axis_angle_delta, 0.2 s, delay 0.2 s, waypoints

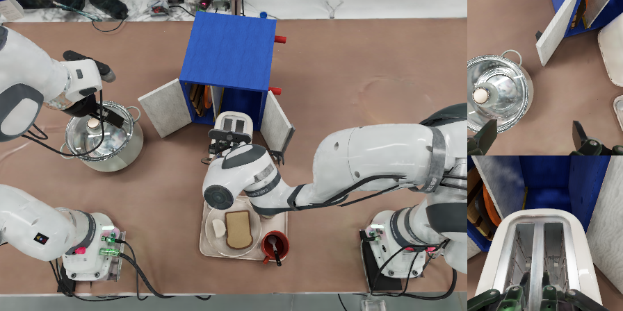R 277 31 167, 68 -8 -73, -14 -99 -2, 16. L 265 363 371, 16 -7 -98, -41 -91 0, 85. Camera -89 23 1036, 35 0 -94, -1 -100 0

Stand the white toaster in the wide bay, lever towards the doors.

right position: 0.6 -0.6 2.1; rotation: -0.79 0.55 -0.27 1.4; gripper: 0.0
left position: 0.0 0.0 0.0; rotation: -0.99 -0.13 -0.12 0.2
